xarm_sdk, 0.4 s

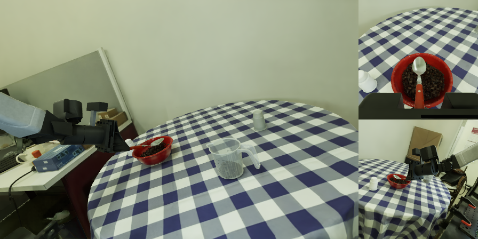R 486 133 105, 86 -14 -50, -19 -98 -3, 15. Camera 127 -388 334, 77 56 -30, 49 -82 -29
arm.set_servo_cartesian([485.6, 132.6, 104.9, -176.0, -60.1, -14.2])
arm.set_gripper_position(171)

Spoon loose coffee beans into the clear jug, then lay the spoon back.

arm.set_servo_cartesian([481.4, 133.2, 76.7, -177.1, -59.1, -15.3])
arm.set_gripper_position(0)
